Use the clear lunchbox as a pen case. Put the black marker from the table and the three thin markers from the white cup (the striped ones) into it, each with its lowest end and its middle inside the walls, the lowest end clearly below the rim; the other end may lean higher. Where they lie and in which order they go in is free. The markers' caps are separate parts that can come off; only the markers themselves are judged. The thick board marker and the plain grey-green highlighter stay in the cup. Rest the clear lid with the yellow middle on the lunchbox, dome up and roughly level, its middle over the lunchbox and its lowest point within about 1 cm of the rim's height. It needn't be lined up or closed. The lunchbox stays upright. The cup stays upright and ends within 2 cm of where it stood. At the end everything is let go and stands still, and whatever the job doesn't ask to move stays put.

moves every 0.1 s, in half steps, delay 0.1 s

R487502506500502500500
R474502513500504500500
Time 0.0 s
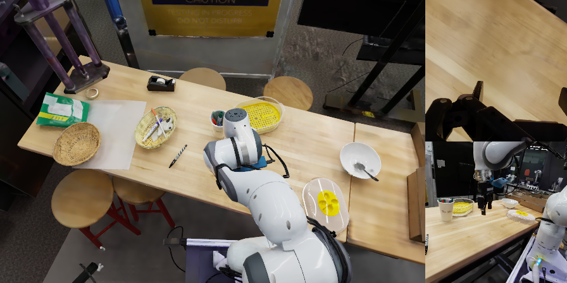C562 R527773360511599487403508478087e541661261

R448506526502510501500
R424508540503516502500
R423508542502518504500
R417510545501520503500
R415510548501522503500
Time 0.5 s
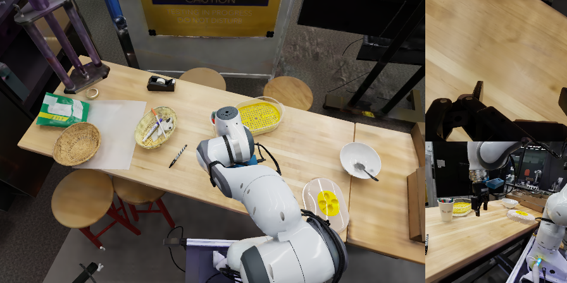C562 R518774364509599489402508483087e540660266

R409510551501524503500
R403510553502526504500
R402512555502526504500
R403512553502528504500
R403512553502530504500
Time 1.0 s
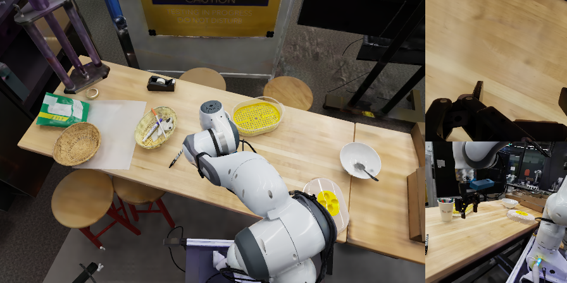C562 R503776372507599490400507497087e537659277

R403512553502532504500
R404512551501532505500
R404514551504534505500
R404518551504538505500
R411518546504536505500
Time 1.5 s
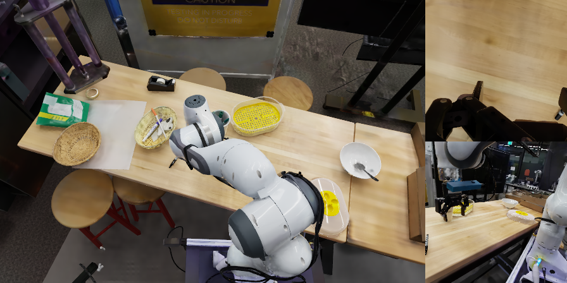C562 R487778380503600493401504515087e533660289

R416522546505536503500
R427524543504536500500
R437524542504534500500
R454518532503526499500
R463516529504522498500
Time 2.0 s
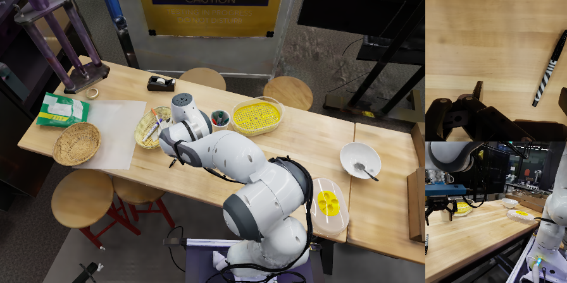C562 R473781387500600496406501535087e530662299

R469514526504520498500
R468512523505520499500
R473510519504518498500
R477510517504516498500
R479508516504514498500
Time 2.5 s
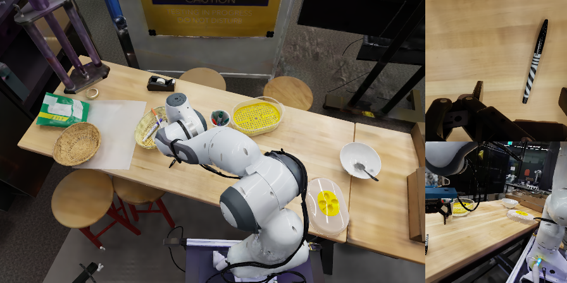C562 R467784390499600498411501545087e529664304

R479508516503514499500
R480508514503514499500
R483508513504512498500
R489506512504508498500
R492504509501506498500
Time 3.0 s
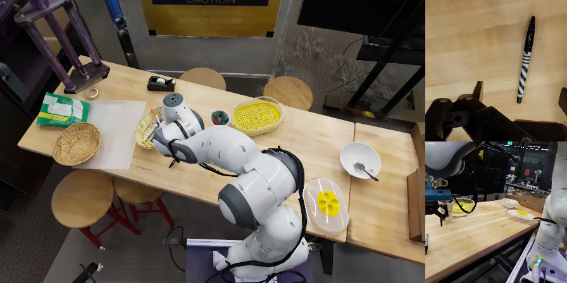C562 R464785392499600499414500551087e528665306

R496502507
R496500507
R497500505
R499500506
R500502504
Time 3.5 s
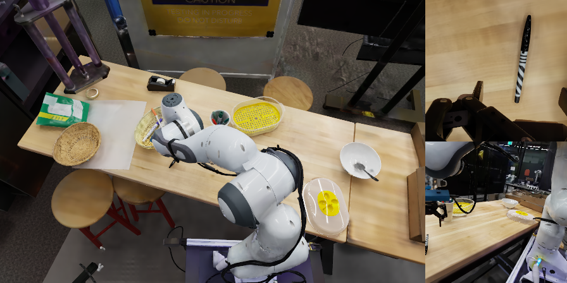C562 R464785392499600499415500553087e528666307

hold
hold
hold
hold
R502498497
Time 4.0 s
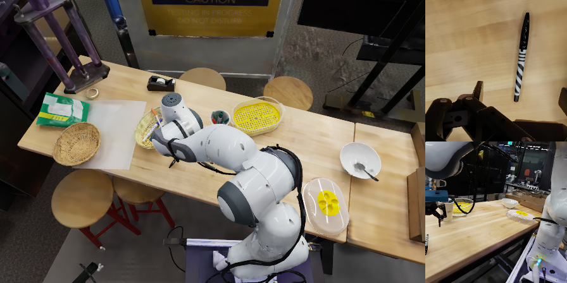C562 R464785393500600500415500553087e527666307

R502498497
R502498497
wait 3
R497508498501500498460
R495516497501500498460
R488538493500500500460
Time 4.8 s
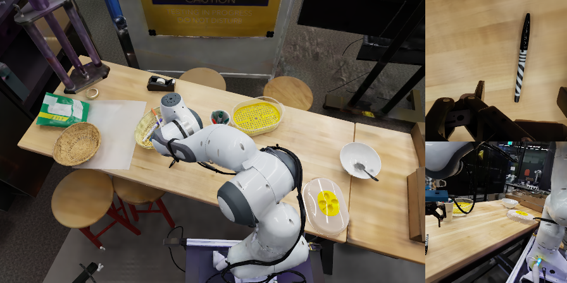C562 R464785393500600499415501553080e527666308

R482558492500500500460
R480570495501500503468
R482576499502502504477
R488568500502502504486
R495558501503502502495
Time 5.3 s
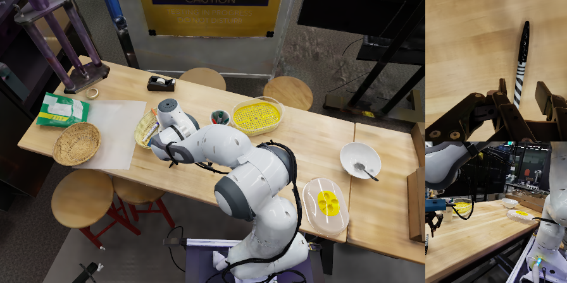C562 R461793391501600498415502553040e525668311

R499540502
R501528503
R502516501
R503510502
R503508502
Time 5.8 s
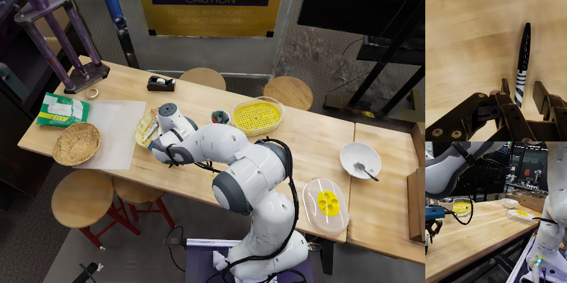C562 R460800391501600498416502554034e524670316

R503508502
R503508502
R504506500
R504504498502500501466
R504500498502500501466
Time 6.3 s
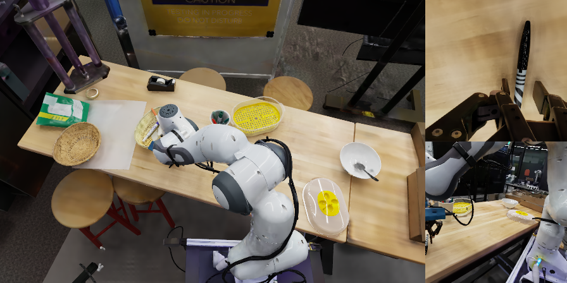C562 R460801392501600499416501554034e524671316

R504500498500500500469
R507500495500500500478
R507500495498500499487
R507500495498500499491
R506500494498500499491
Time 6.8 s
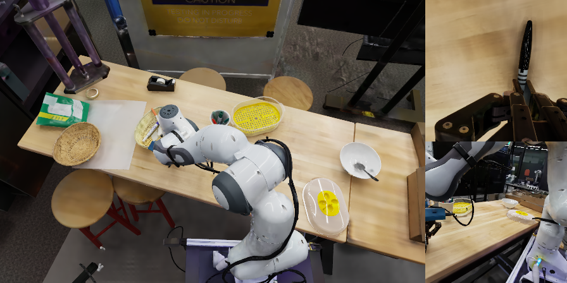C562 R460801392500600500416500554009e524670315

R506500494498500499491
R503500495
R502500497
hold
hold
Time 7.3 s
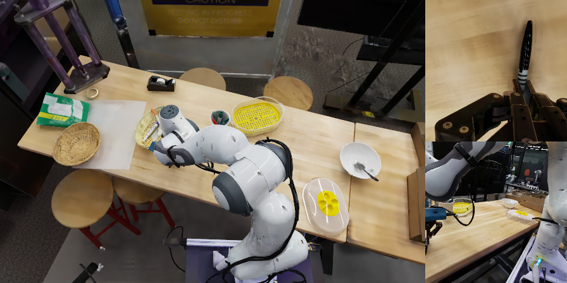C562 R460801392500600500416500554009e524670315

R499490497
R501480498
R509452505
R515422513
R533388530501502503491
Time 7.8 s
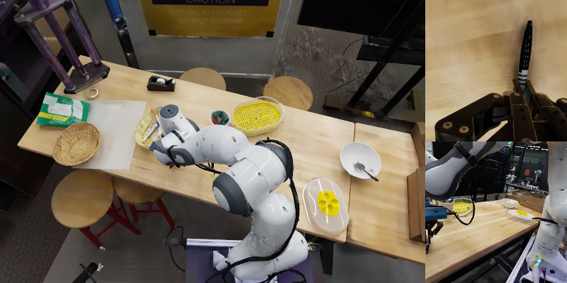C562 R462800391501600499416502554009e524670314

R549364544502504504491
R561352555502506504491
R566350558501506505491
R565354560501504505491
R563360559500504504491
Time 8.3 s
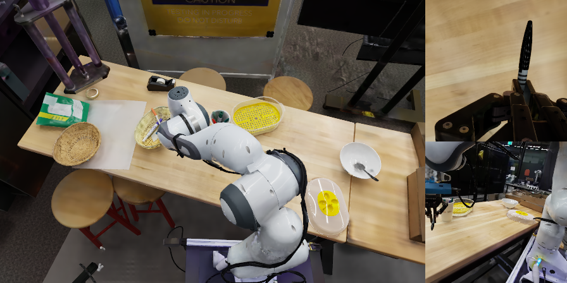C562 R474778397502600500419502559009e530664304

R562386561500504504491
R560412560500506504491
R554436558499504506491
R558460560499506506491
R560472564499506506491
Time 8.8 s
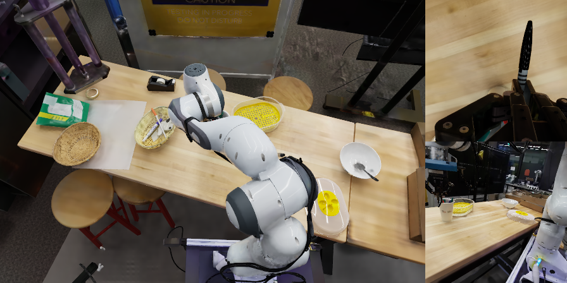C562 R487761405503600500423502564009e533662299

R564480569501508507491
R543486557499504506491
R543490561499506506491
R546492565500506504491
R557494574500508504491
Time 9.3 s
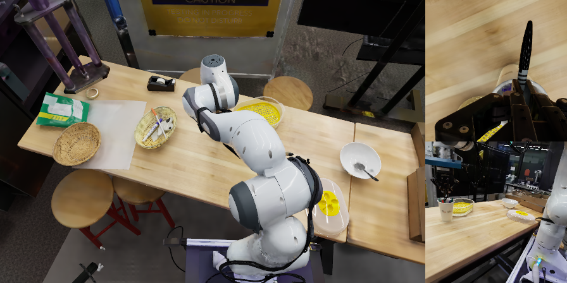C562 R502759412502600500428502570009e535663301

R546494565500506504491
R551494568500506504491
R554494570500508504491
R562492577500510504491
R549492567500508504491
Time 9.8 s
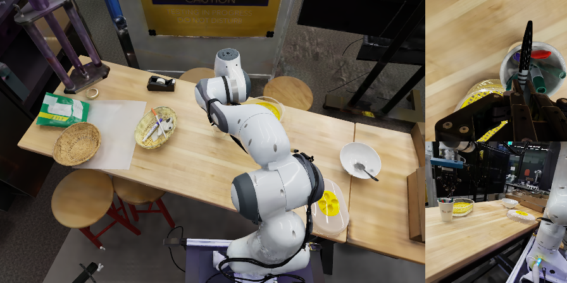C562 R512759419502600500434501575009e537664305

R552494571500510504491
R555494573500512504491
R564494578501514503491
R551496568501512503491
R553502569501516503491
